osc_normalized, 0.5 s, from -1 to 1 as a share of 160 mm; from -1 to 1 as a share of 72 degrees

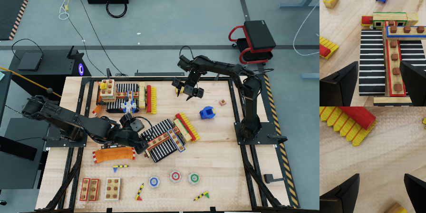R 207 -122 77, -33 32 -89, 39 90 18, 51. L -28 82 184, 36 -61 -71, -86 -50 0, 49. Camera -304 19 1016, 43 -1 -90, -1 -100 0

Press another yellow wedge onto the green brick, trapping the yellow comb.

[0.413, -0.253, -0.045, 0.066, 0.177, -0.471, -0.28, 0.000, 0.000, 0.000, 0.000, 0.000, 0.000, -0.25]
